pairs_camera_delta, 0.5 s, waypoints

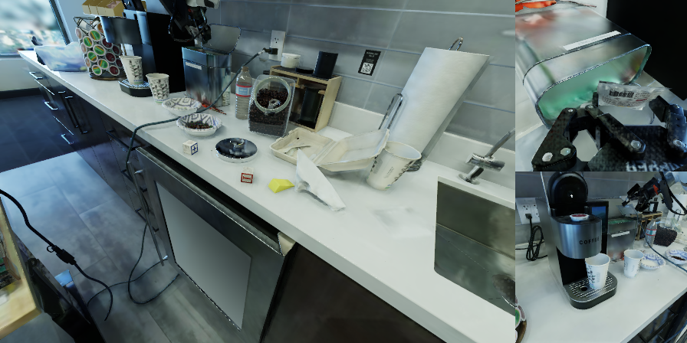R -236 -560 825, -15 10 98, -58 -81 -1, 72. Camera 326, 10 -81 -58

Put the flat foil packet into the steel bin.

position x=+1 y=+35 z=+89 rotation rx=-14.1 ry=-4.1 rz=-7.2 grip=-13
